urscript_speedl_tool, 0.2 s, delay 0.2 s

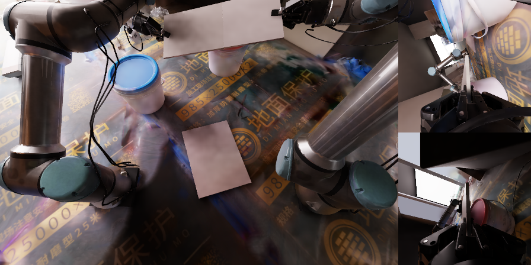R 288 370 689, -94 19 29, 27 93 26, 12. L -154 461 713, 85 5 -52, 14 94 32, 12. Camera 651, -2 90 43, 100 2 0

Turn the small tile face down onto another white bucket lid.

speedl(in_tool([0.023, 0.047, -0.020, 0.07, 0.00, 0.20]), a=5) # right
rq_move(255) # right
speedl(in_tool([-0.028, -0.007, 0.019, -0.01, 0.00, -0.20]), a=5) # left
rq_move(255) # left
